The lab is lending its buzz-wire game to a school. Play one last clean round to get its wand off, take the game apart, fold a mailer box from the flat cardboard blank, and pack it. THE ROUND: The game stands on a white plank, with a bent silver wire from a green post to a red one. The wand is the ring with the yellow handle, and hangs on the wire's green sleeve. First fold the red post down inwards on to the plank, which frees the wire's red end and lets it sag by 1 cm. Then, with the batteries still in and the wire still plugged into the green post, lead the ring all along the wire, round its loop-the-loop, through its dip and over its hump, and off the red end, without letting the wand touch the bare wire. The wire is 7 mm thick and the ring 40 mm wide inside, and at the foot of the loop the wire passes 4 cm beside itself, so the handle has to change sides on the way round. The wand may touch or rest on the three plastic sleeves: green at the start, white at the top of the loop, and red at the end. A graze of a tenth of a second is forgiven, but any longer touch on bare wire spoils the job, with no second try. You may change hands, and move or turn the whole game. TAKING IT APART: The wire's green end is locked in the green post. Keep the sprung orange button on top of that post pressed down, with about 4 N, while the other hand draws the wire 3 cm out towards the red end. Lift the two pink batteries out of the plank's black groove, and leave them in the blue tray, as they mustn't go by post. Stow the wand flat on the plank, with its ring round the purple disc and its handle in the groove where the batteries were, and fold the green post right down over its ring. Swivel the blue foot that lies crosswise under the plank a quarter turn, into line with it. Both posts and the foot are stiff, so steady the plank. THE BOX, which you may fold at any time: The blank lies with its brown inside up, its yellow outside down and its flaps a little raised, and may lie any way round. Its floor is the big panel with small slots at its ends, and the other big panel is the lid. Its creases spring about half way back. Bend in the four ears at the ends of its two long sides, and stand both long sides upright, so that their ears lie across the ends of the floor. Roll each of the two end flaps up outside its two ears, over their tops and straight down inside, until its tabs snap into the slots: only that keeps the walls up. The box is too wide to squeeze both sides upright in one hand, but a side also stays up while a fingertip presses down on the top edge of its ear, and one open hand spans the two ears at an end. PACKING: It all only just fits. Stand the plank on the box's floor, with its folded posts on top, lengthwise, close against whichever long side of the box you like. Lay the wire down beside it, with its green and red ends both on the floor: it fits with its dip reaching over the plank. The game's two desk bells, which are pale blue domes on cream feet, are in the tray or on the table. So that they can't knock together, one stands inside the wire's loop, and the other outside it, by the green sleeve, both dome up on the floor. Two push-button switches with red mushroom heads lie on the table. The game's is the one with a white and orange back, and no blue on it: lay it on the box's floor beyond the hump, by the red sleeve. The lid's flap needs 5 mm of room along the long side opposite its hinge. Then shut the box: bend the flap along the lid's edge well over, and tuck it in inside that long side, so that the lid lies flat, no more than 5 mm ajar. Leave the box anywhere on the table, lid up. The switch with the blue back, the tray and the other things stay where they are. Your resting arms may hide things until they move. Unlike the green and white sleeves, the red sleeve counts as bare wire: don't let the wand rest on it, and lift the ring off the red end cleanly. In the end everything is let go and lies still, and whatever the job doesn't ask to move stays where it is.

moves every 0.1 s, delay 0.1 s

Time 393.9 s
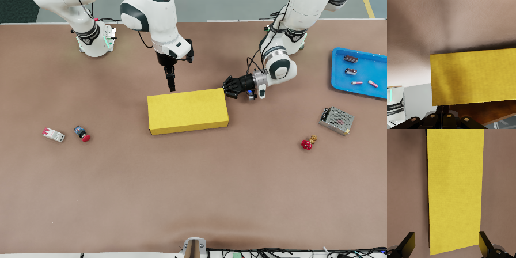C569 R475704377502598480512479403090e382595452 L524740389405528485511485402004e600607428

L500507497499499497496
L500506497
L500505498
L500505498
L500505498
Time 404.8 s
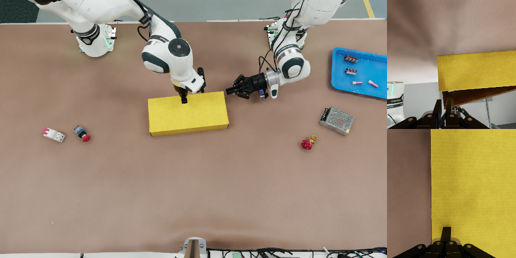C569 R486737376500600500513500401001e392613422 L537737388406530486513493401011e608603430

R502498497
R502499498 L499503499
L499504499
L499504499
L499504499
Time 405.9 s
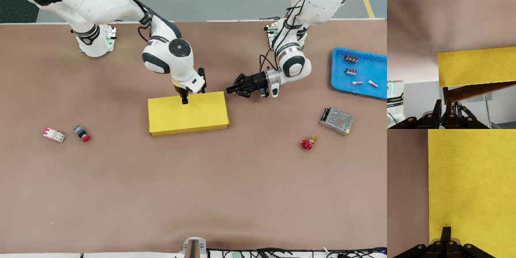C569 R487737376501600500513500401001e392614422 L537736388406530486513493401011e608602431

L498500497
L499500498
hold
hold
hold
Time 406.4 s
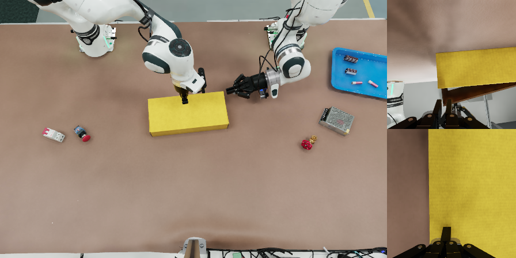C569 R486737376500600500513500401001e392614421 L537737388405529486513493401011e608603430

hold
R501505500 L506495496501500501500
R503511499 L511491491501500502500
R503515499 L517491488
R504517499 L519492486
R504516498 L519493487
R504514498 L518494488
R504510498 L512495492
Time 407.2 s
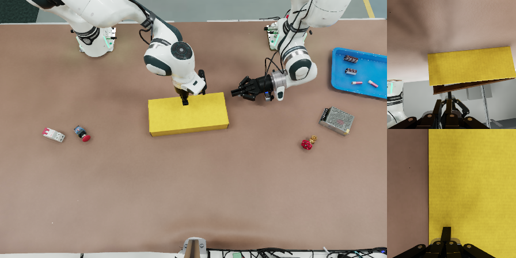C569 R486741376499600501514501401001e393616420 L543735383405528485513491401011e611603429

R504508498 L510496493
R504506498499502498500 L509498494502500499500
R504506498498502498500 L509499494
R504506499498502498500 L507499495
R504507499499502498500 L504499497
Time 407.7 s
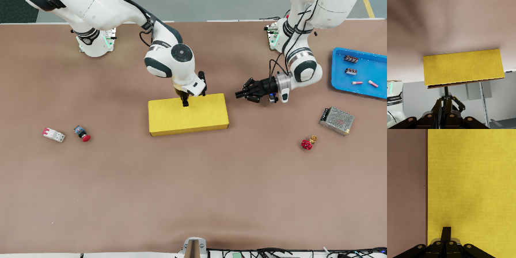C569 R486743375499600500515500401001e394617419 L547735381405528485512491401011e612603429

R503508500499502498500 L501499498503500499500
R503509500499503498500 L500499499503500500500
R503511500499503498500 L500499499503500500500
R501509501500503499500
R499509503
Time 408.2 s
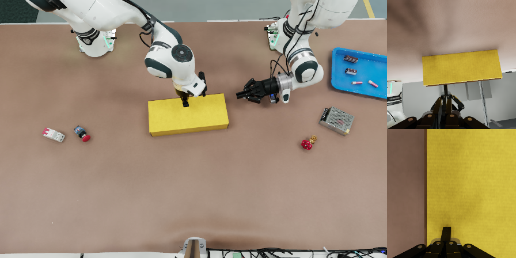C569 R487744375499600500515500401001e394617419 L548735381405528486512492401011e613603428

R499509503
R499509503
R499509503
R499509503
R499509503
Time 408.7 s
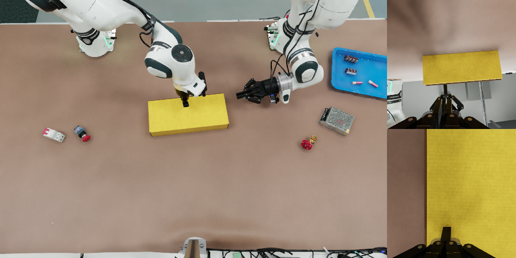C569 R487744375499600500515500401001e394617419 L548735380405529486513493401011e613603428

R499509503
R499509503
R499509503
R496498504501502500500 L500499500500500499540
R494488505 L500499500500500499540
R493480505 L499499501500500500540
R492472505 L499498501500500500540
R481464504501502500540 L499498501500500500540
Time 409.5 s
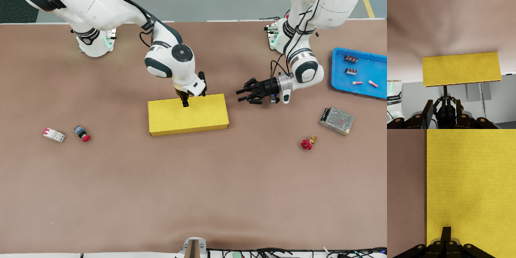C569 R486742375498600499515500401001e393616420 L548735380405529486513493401048e613603428

R471459503502502500540 L499498501500500500540
R466463504502501500540 L499498501500500500529
R458465504501501500540 L499498501500500500517
R454467506501501500540 L499498501
R452468508501501500540 L499498501
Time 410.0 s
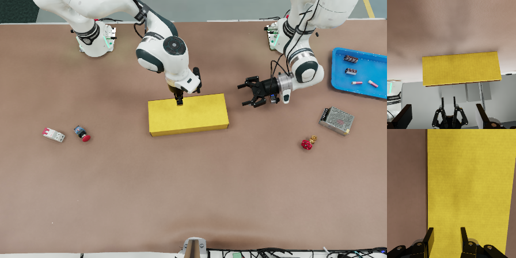C569 R478730372498600499514500401055e388609426 L548735380405529486513493401089e613602429

R451467507501501500535 L499499502
R450467507501502500522 L499500502
R451468507500502500509 L499500502
R451468506 L500500502
R452470506
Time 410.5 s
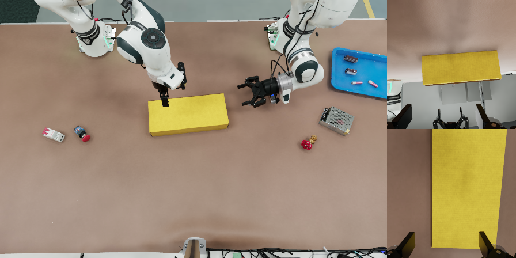C569 R464719370498600500514500401090e381601437 L548735380405529486512493401089e613602429

R455472506
R463479507
R469482507
R474486507501502499500
R476488506
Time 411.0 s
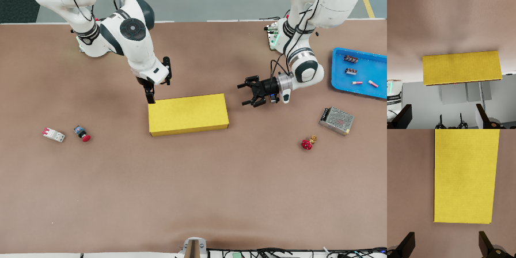C569 R453710369497600500514500401090e378596448 L548734380405529486513493401089e613602429

R478489505
R480491505
R482492505500502498500
R483492505
R483492505
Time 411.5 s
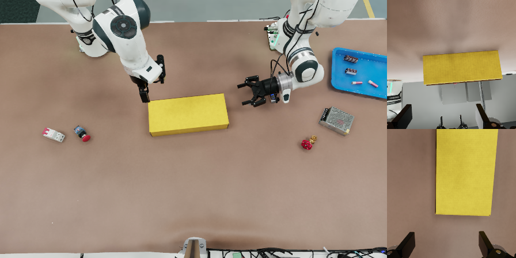C569 R449707369498600500514501401090e378594452 L548734380405529486513493401089e613602429

R483492505
R485494506
R488496506
R490498507
R491499507
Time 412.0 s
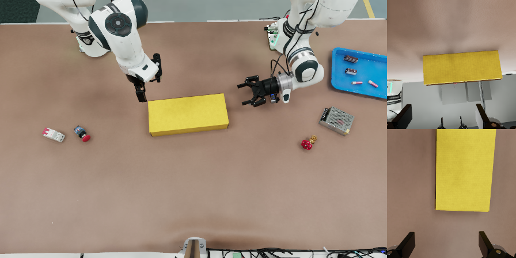C569 R447705368498600500514500401090e377594455 L548734380405529486513493401089e613602429

R491499507
R491499506
R492498505
R494498503
R497499501
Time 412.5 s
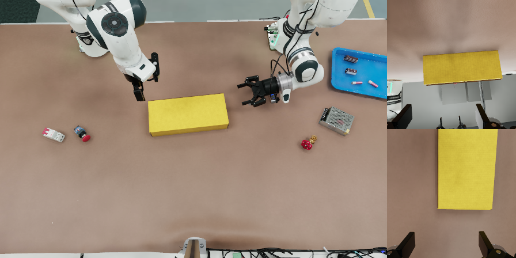C569 R444705370499600501513501401090e377593457 L548734380405529486513493401089e613602429

hold
R502501499
R503502498
R503502498
R503501498
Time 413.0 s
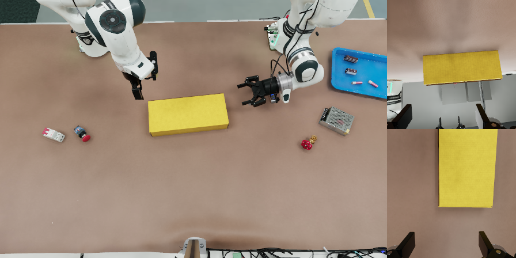C569 R444705370499600500512500401090e377593459 L548734380405529486513493401089e613602429

R503501499
R502501499
R502501499
R502501499
R502501499
R502501499
R502501499
R502501499
R502501499
R502500499
R502499499
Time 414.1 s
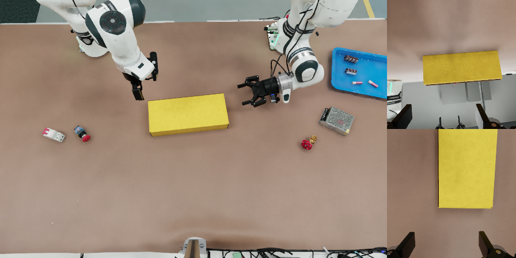C569 R444705370499600500513500401090e377593458 L548734380405529486513493401089e613602429

hold
hold
hold
hold
hold
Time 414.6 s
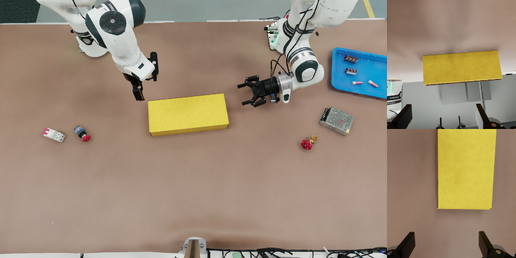C569 R445705370500600500513500401090e377593458 L548734380405529486513493401089e613602429

hold
hold
hold
hold
hold
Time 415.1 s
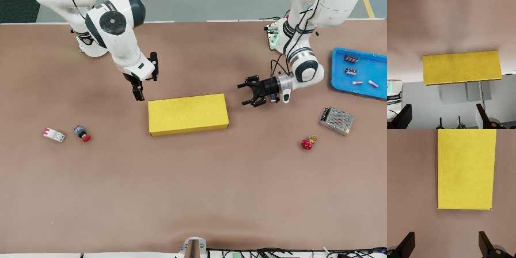C569 R445705370500600500513500401090e377593458 L548734380405529486513493401089e613602429

hold
hold
hold
hold
hold
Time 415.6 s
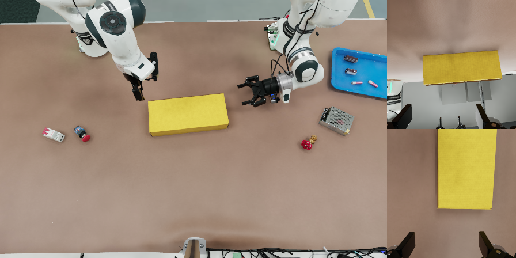C569 R444705370500600500513500401090e377593458 L548734380405529486513493401089e613602429

done
